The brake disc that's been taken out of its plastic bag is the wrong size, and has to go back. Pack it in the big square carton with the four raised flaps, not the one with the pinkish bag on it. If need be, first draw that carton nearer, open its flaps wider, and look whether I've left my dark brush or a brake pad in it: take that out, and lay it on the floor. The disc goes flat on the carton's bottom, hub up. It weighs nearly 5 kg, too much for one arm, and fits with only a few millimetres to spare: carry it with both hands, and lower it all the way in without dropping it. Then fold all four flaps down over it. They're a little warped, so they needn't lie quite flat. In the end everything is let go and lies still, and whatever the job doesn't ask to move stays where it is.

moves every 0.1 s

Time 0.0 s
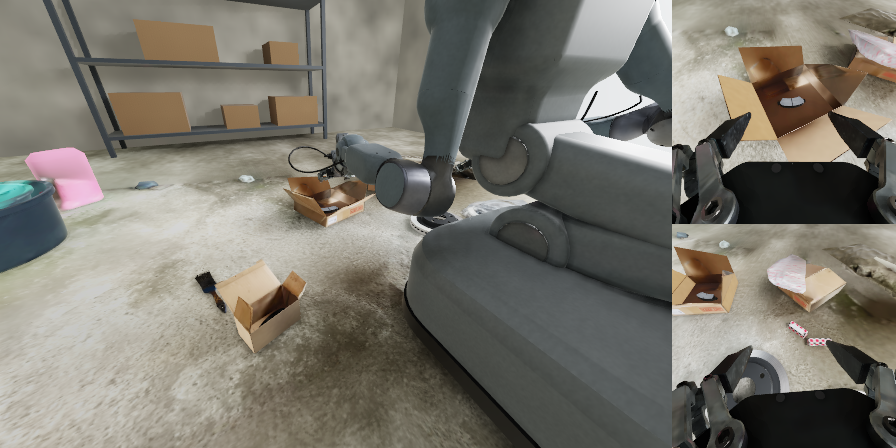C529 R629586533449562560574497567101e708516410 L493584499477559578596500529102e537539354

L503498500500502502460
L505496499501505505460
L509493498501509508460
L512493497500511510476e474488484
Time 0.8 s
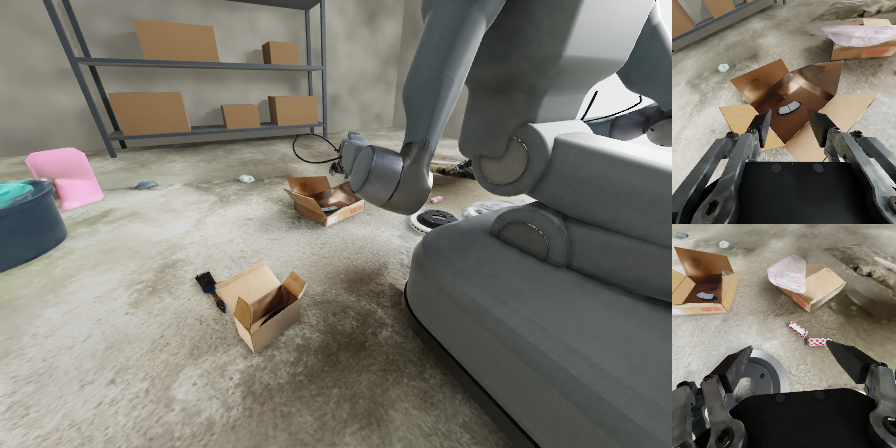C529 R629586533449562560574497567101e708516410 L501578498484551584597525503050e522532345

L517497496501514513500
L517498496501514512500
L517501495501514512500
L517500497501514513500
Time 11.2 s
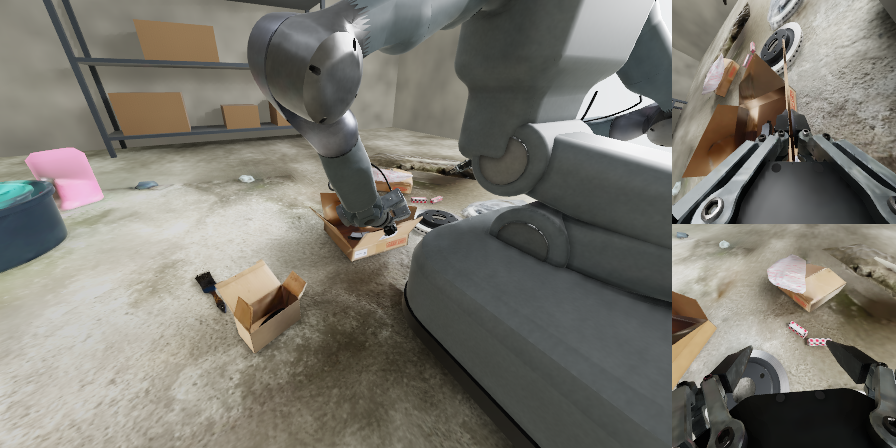C529 R629586533449562560574497567101e708516410 L549604434546558567534558426005e492493326

L502500499500501499540
L496500502500499501536
L495500503500499501518
L497499502500500500507
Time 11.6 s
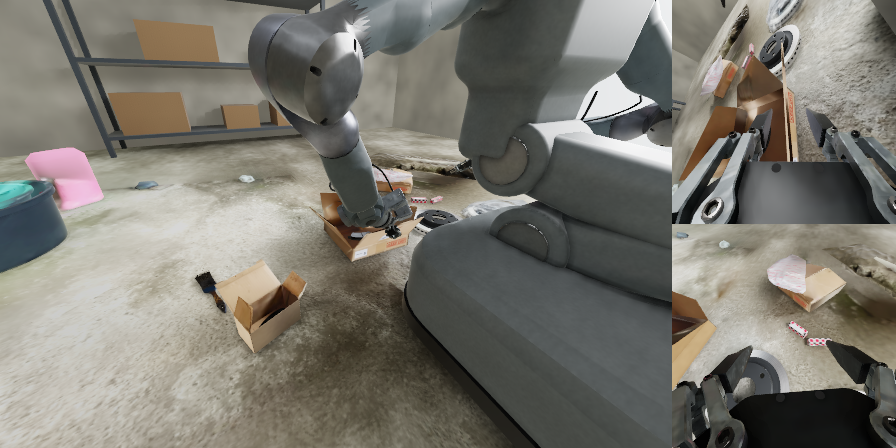C529 R629586533449562560574497567101e708516410 L551604433547558566534557425048e492493326

L498500501
L497501501
hold
hold
L499499498
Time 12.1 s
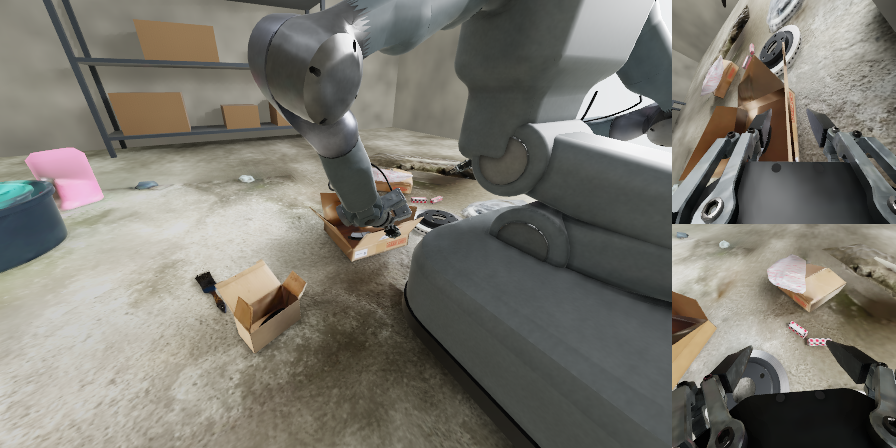C529 R629586533449562560574497567101e708516410 L550604433548558566534557425050e491493326

L498498497
L494492491
L491486486
L491486485
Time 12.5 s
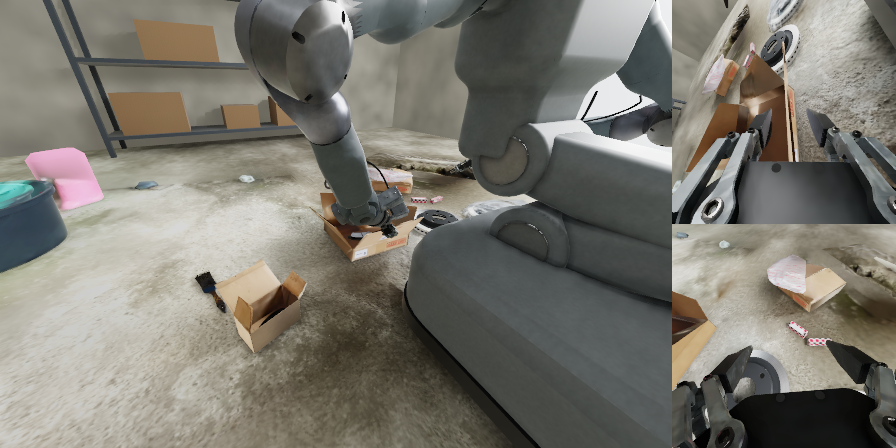C529 R629586533449562560574497567101e708516410 L546600429547558566534557425050e489487326

L494487487
L498492493
L501497497
L502498500
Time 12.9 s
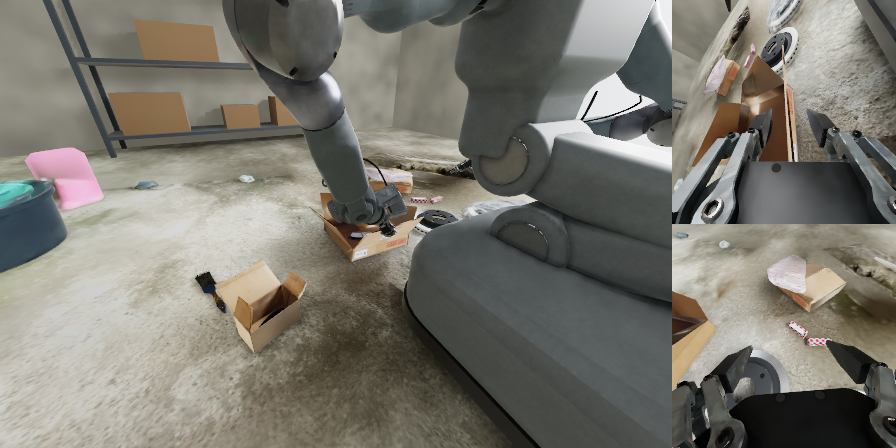C529 R629586533449562560574497567101e708516410 L545598427547558566534557425050e486482326

L501499500
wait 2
L501488501500500500522
L501478501500500500522
L500470506499500502516
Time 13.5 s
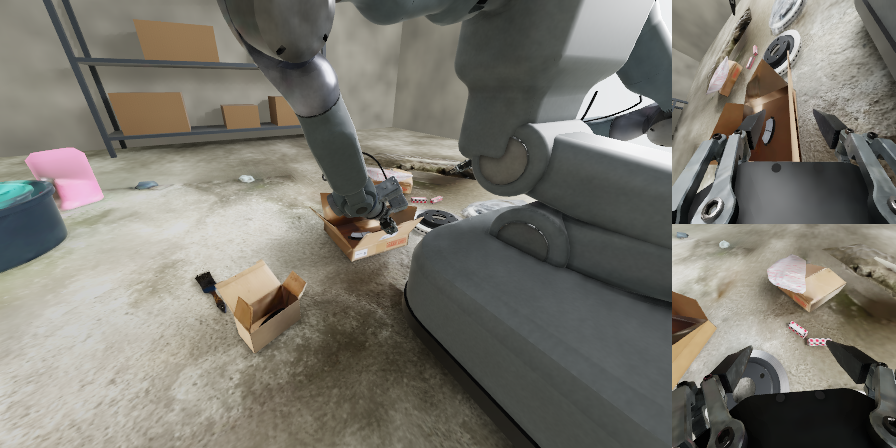C529 R629586533449562560574497567101e708516410 L544593427546559566534557425069e484477327

L499468509496500503505
L498472518493502505500
L495479525490503507500
L491485534489502510500
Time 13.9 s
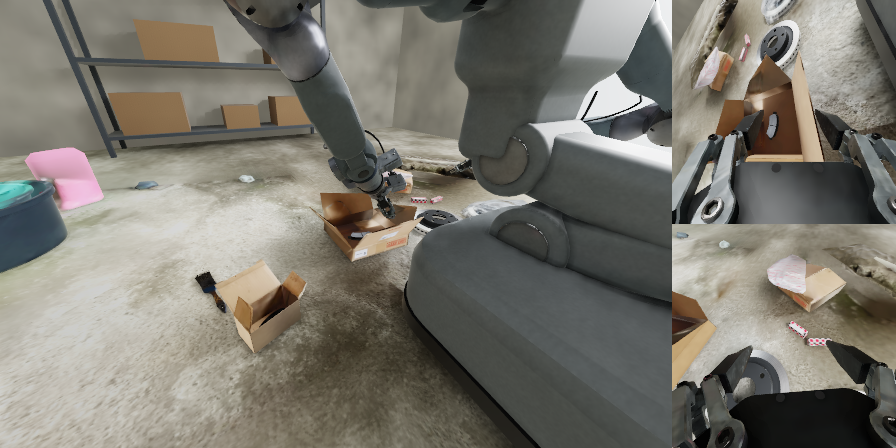C529 R629586533449562560574497567101e708516410 L541585433541572555528548417071e479471331

L489491538488502511500
L495492529494501506500
L492493530494501507500
L488501529488501510500
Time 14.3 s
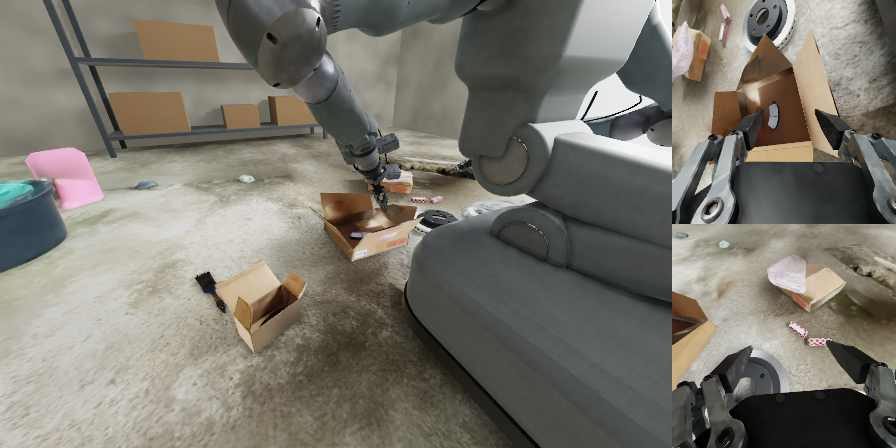C529 R629586533449562560574497567101e708516410 L537585443532585542520537409071e482485334

L493494530494500507500
L492497529493501507500
L489504529487502510500
L492499529493500507500
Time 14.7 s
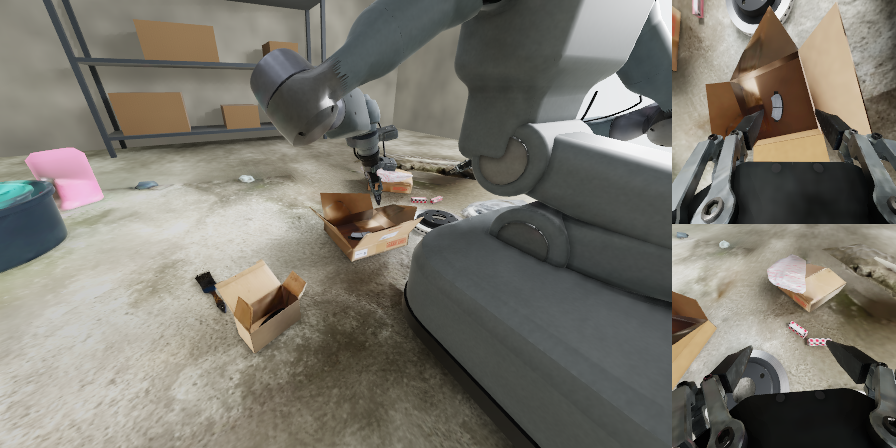C529 R629586533449562560574497567101e708516410 L534585452523593529515526405071e485503347

L492508525494500506500
L490521521490501508500
L493516522493501506500
L493520518494500505500
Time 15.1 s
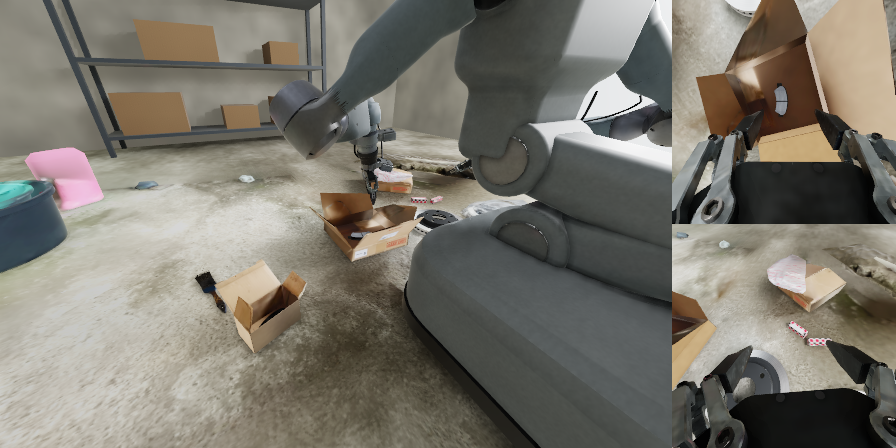C529 R629586533449562560574497567101e708516410 L530590462514597519512517402071e487512364

L492528516492500506500
L493533517492501506500e505509542
L494521511495500504500e499500527
L493519509496500503500
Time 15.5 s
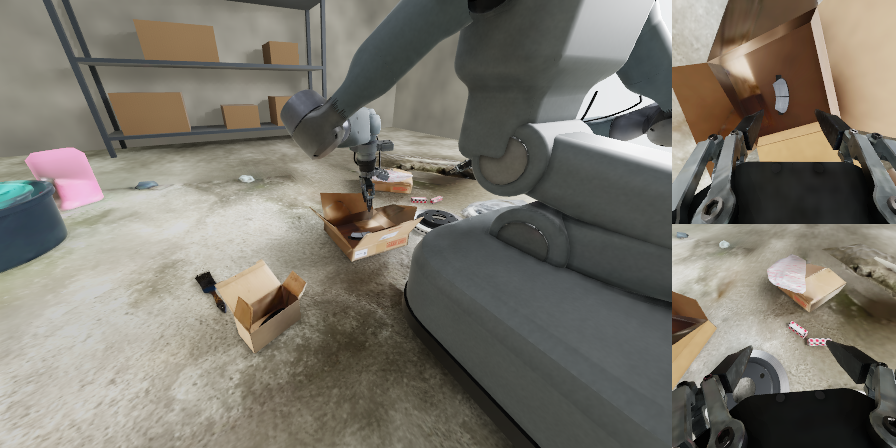C529 R629586533449562560574497567101e708516410 L528600467508599510511510401071e489515377

L495521511495500503500
L496523510495500504500
L496518508496501504500
L497514505497501502500e499497518
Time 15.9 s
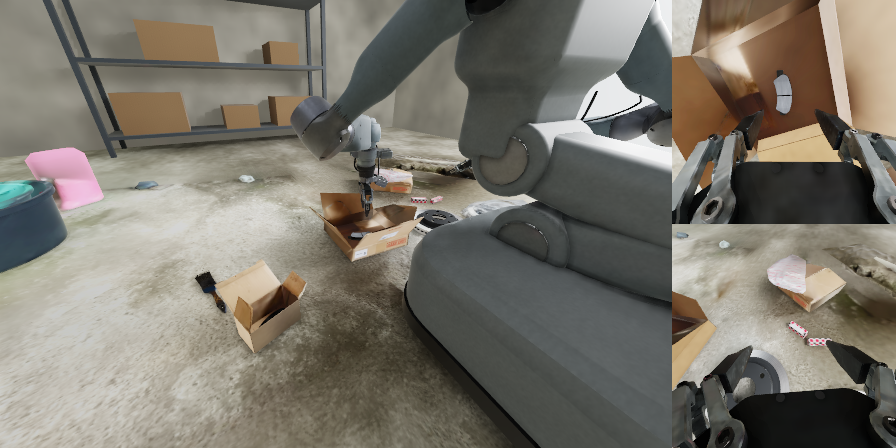C529 R629586533449562560574497567101e708516410 L527608471504600505510504401071e491518385

L497511505498500502500e497494516
L495509505498500502500
L498508504498500501500
L499507504498500501500
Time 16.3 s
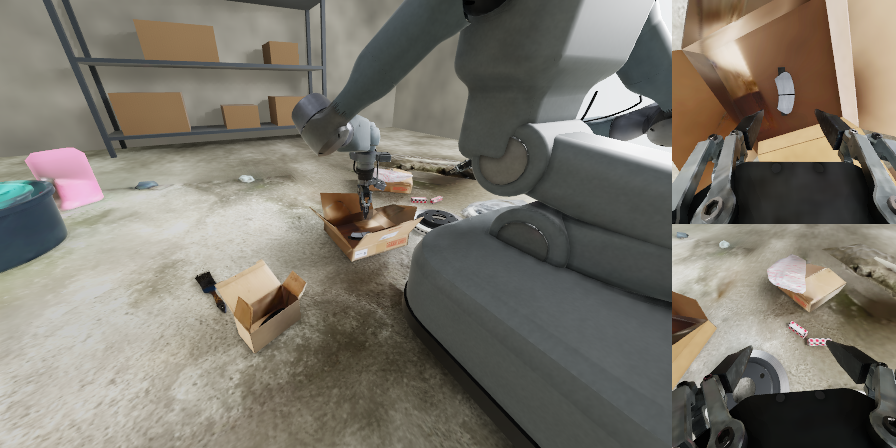C529 R629586533449562560574497567101e708516410 L525611473502600502510502401071e491517389

L499507503
L499507504499501502500e499496512
L498506503e498495512
L499502503
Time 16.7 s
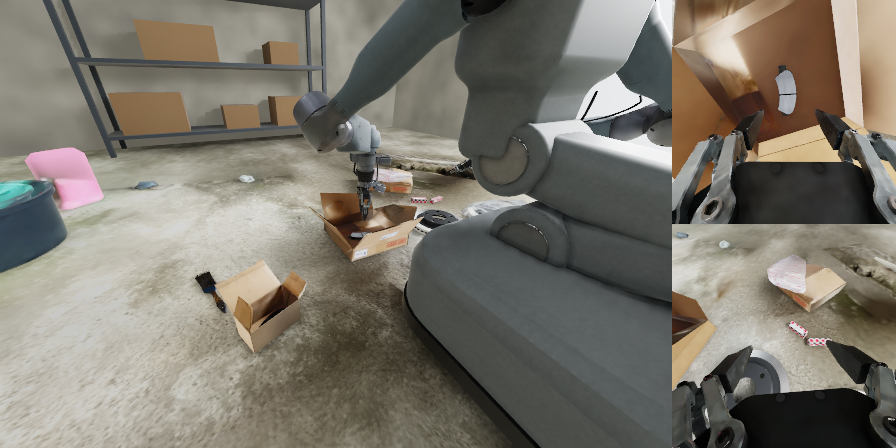C529 R629586533449562560574497567101e708516410 L525614474500600501509501400071e491516393

L500501501
hold
hold
hold
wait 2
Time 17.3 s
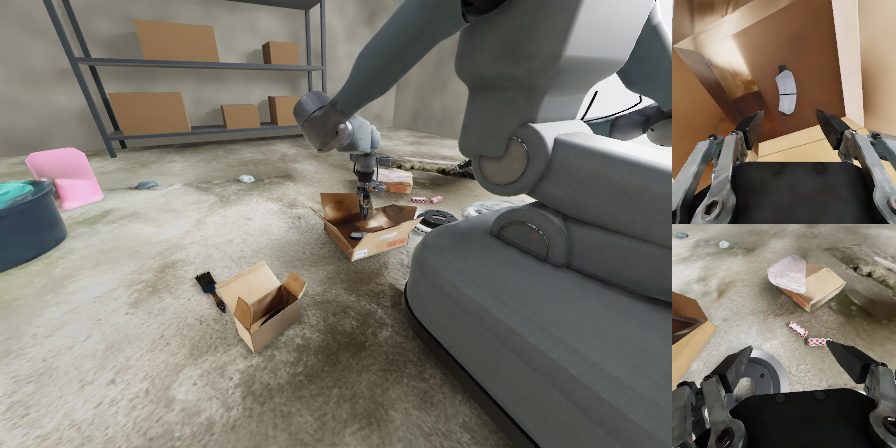C529 R629586533449562560574497567101e708516410 L525614474500600501509501400071e491516393

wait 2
L500507500499499500500
L500515500
L500525498499497500500
L500532496499497500500
